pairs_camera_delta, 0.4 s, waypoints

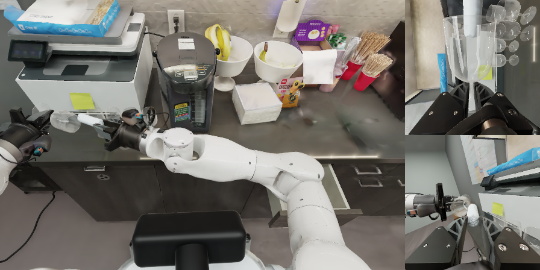R -302 -32 656, -92 -28 28, 39 -53 75, 15. L -452 -58 665, 12 -59 80, -6 80 60, 7. Camera 756, 4 -61 -79

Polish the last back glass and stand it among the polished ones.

R: position x=+0 y=+0 z=+0 grip=-15 | L: position x=+30 y=+12 z=-9 rotation rx=-0.1 ry=+0.0 rz=+0.1 grip=-7
